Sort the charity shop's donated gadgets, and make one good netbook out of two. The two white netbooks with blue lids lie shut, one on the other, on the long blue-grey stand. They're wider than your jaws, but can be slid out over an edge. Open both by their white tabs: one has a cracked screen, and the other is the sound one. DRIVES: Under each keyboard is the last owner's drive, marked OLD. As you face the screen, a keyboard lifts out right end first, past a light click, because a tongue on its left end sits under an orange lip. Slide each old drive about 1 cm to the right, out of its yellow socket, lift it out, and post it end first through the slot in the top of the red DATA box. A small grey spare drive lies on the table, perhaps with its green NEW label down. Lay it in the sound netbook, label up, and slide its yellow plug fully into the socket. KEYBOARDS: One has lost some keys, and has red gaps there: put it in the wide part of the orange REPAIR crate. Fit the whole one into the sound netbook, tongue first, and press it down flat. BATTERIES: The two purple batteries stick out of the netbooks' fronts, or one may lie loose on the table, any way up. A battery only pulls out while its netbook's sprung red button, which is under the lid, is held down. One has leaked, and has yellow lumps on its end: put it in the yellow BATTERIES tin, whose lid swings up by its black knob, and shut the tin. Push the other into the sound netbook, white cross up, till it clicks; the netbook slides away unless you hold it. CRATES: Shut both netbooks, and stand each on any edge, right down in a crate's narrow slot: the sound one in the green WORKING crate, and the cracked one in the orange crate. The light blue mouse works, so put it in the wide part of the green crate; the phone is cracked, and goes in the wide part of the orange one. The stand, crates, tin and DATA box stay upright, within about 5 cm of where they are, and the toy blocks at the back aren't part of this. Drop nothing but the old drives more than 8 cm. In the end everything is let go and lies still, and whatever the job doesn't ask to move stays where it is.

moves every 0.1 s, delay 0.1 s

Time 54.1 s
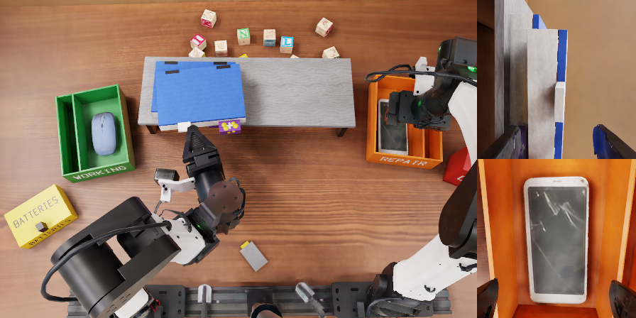C572 R588703338497598520599506487077 L474686325467507594498400507053

L511506506
L511506506
L512505506
L509505504
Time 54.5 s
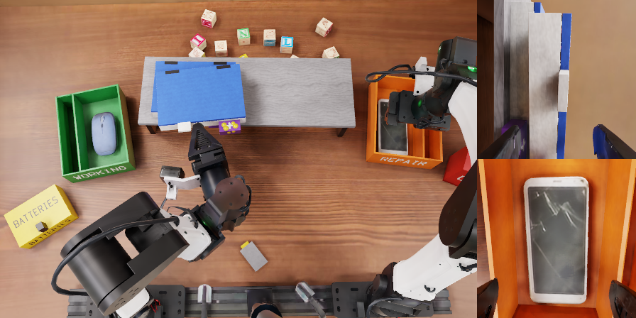C572 R588703338497598520599506487077 L476687327467507594498400507053

L506504503
L504505502
L504505502
L504505502
L504504502
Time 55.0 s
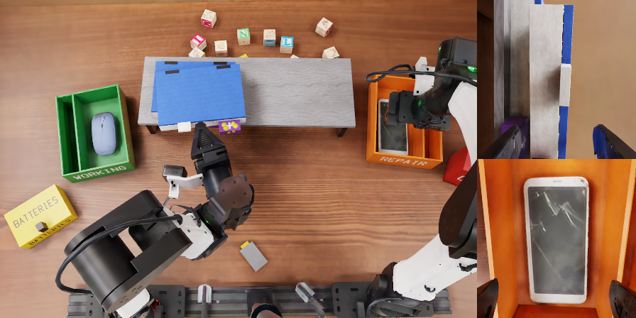C572 R588703338497598520599506487077 L477687327467507594498400507053

L503503501
L502502501
hold
hold
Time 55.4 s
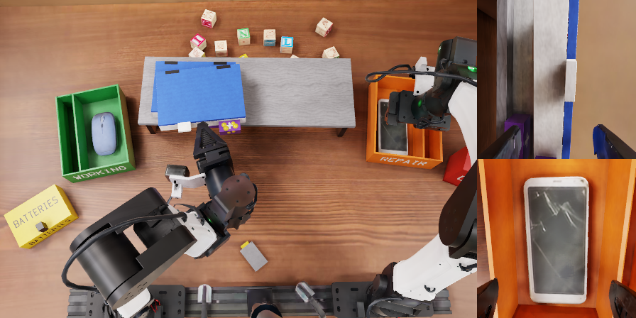C572 R588703338497598520599506487077 L478688328467508594498400507053

hold
hold
L499501505
L497502511499501500500
L497502514498502500500
